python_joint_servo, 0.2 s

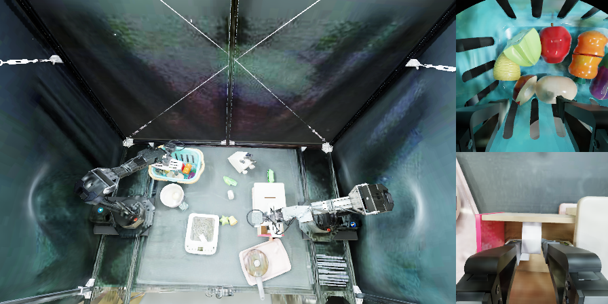R joints 6 -16 49 0 43 4, -29 -197 80, -1 23 -97, 100 5 0, 21. L joints 53 -3 38 1 56 -32, 218 304 67, -2 2 -100, -11 -99 -1, 56. Camera -208 12 1220, 44 -1 -90, 2 -100 2
right.servo_j([0.099, -0.273, 0.850, -0.007, 0.743, 0.073])
right.gripper.move(0.021)
left.servo_j([0.931, -0.056, 0.671, 0.013, 0.982, -0.551])
left.gripper.move(0.056)

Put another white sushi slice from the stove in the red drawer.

right.servo_j([0.100, -0.246, 0.863, -0.006, 0.728, 0.073])
right.gripper.move(0.000)
left.gripper.move(0.057)
